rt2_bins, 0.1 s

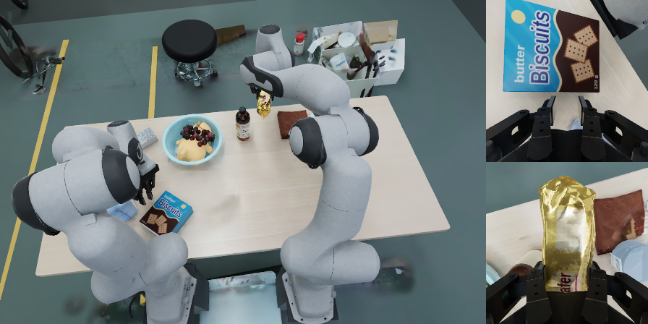R 691 -138 211, -1 0 -100, -19 -98 0, 43. L 303 353 99, -45 -6 -89, -76 55 34, 28. Camera -154 -32 1176, 49 0 -87, -4 -100 -2

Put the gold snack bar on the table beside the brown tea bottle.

0 128 128 117 128 128 128 244 128 128 128 128 128 128 170
